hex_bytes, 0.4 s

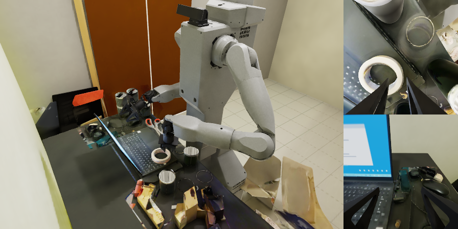R -293 825 1182, -76 36 -55, -58 1 81, 89. L -18 893 951, -2 99 13, 99 3 -12, 37. Camera 970, 0 56 83, 100 0 0

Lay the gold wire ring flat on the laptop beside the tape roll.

80080080080080080001D9FCA108E27C17398C6A2D
